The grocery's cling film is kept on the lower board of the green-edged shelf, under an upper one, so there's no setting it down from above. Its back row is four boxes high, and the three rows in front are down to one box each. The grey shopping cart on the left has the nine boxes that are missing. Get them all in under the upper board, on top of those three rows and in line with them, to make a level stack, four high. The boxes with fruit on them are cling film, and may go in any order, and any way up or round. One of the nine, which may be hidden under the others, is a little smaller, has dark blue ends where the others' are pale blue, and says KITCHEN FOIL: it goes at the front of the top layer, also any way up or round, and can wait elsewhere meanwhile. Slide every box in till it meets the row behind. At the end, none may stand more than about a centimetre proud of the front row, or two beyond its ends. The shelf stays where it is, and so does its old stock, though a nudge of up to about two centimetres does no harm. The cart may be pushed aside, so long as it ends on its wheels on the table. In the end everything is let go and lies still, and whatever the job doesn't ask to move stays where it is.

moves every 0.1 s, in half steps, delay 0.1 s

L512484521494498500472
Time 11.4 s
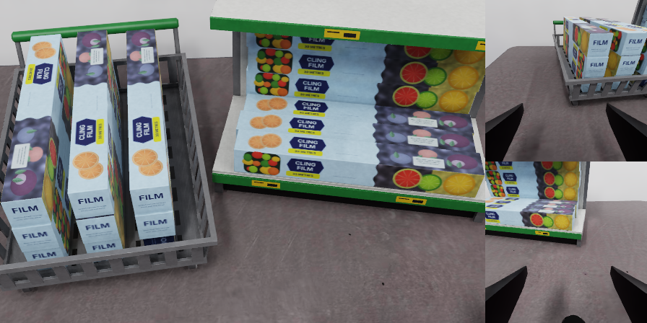C545 R576627332496526597600502503092 L425626319500521598600498501092

L525468542488498499472
L529432562494494500483
L530408573498490498500
L531420571496490498500
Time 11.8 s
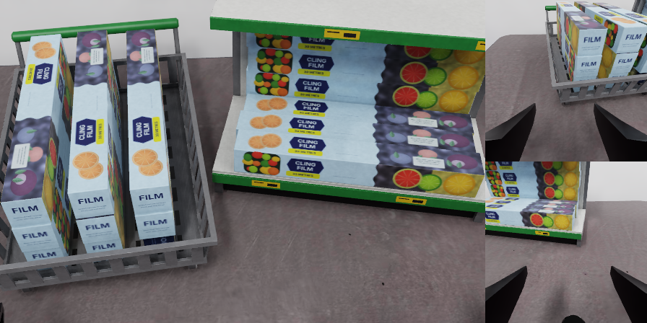C545 R576627332496526597600502503092 L431624327501533594600498500064

L529432564494492498500
L529442562492492497500
L519456544494494498500
L521462542494494500500
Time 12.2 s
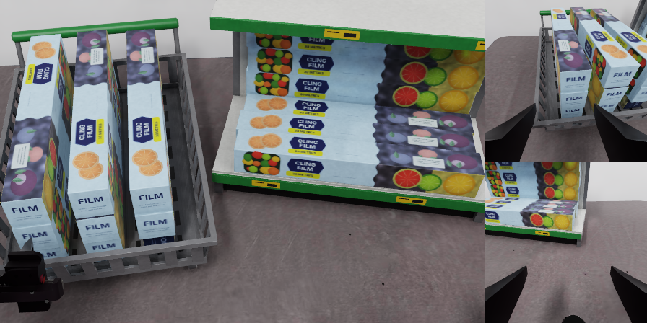C545 R576627332496526597600502503092 L438614339498540591600498503064

L528460552490494499500
L535454563488494499500
L523464544492494497500
L525472542492494497500
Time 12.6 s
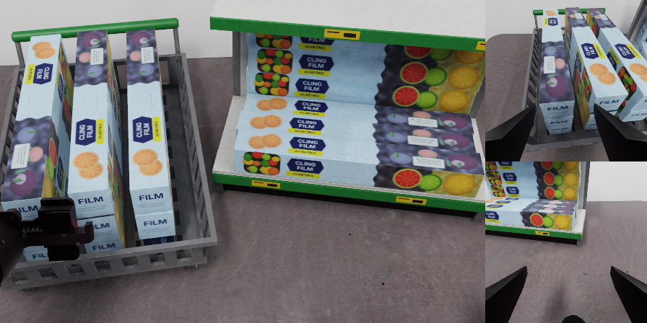C545 R576627332496526597600502503092 L444610348496548588600499505064

L532472555490494499500
L539468565488494499500
L525476544492496499500
L525482544490496497500
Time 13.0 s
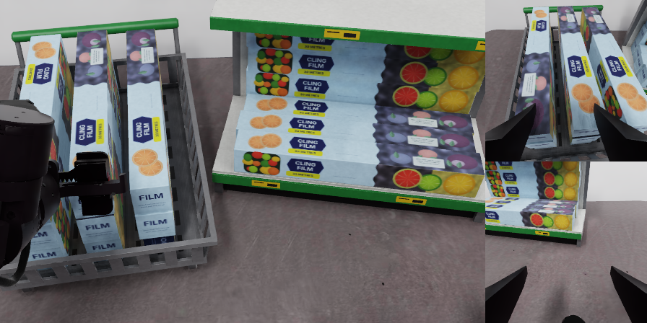C545 R576627332496526597600502503092 L450607356495554584600499507064

L534482555488494497500
L545480566486494497500
L529486542490496499500
L527488542488494499500
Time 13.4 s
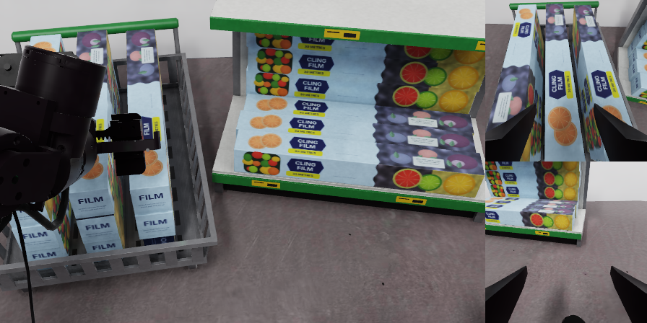C545 R576627332496526597600502503092 L457606367494562578600499509064

L534488553484494499500
L538492557484494499500
L527496542486494499500
L523496534486496499500
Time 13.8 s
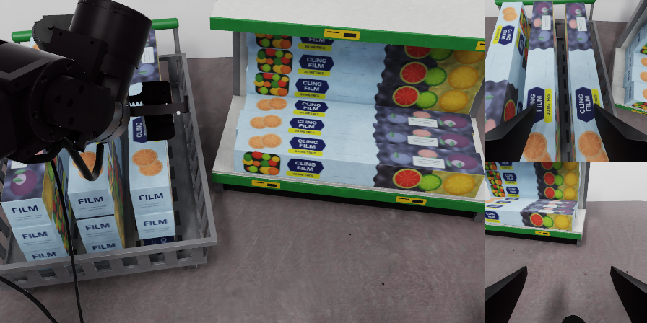C545 R576627332496526597600502503092 L463605375492569572599499512064

L522496530486496499500
L518498523486496499500
L515500519488496499500
L511498517492498499500
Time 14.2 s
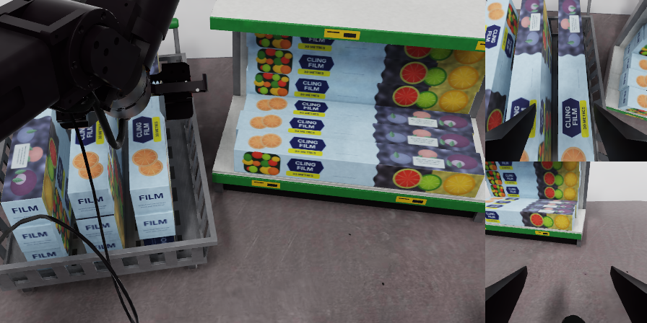C545 R576627332496526597600502503092 L467605380491576564599500514064

L511498515492498499500
L511496515494498500500
L509498515494498500500
L509498515494498500500
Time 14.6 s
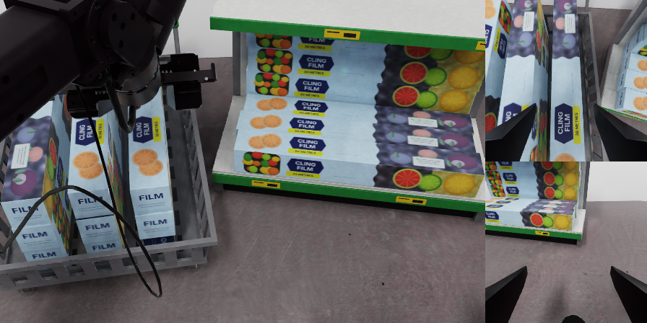C545 R576627332496526597600502503092 L469605382491579561599500514064

L505498510
L502500506
L500498504
L502496506
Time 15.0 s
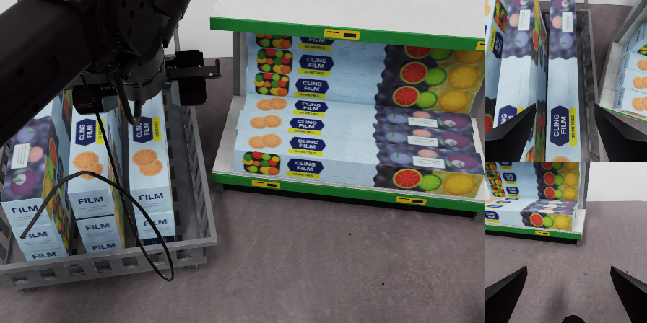C545 R576627332496526597600502503092 L470606383491580559599500515064

L502496506
L500496506
L500498504
hold
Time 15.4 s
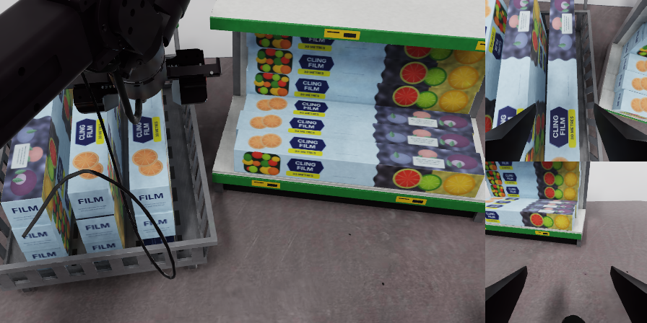C545 R576627332496526597600502503092 L470606384491580559599500515064

hold
hold
hold
L495514518
L492526531
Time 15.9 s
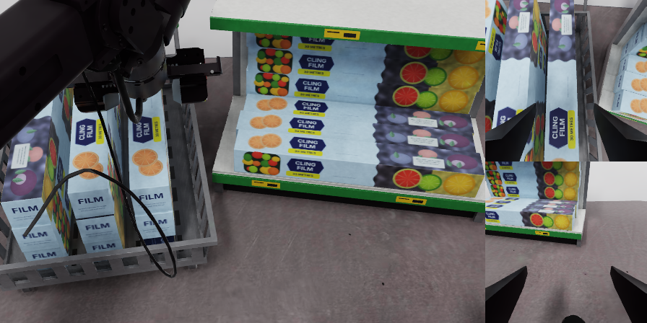C545 R576627332496526597600502503092 L470606385491580559599500515064

L491530537
L494516526
L498510520
L500508520
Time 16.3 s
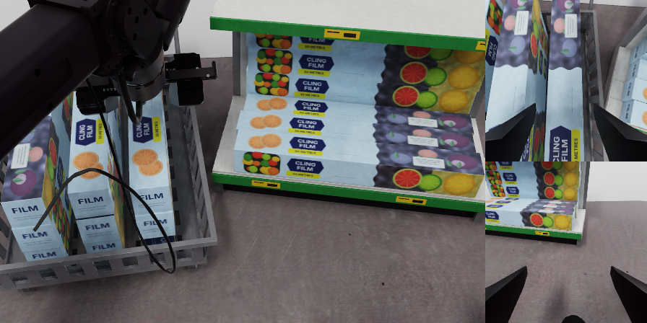C545 R576627332496526597600502503092 L468610390490580559599501517064

L500514520
L501514516
L499508516
L499508516
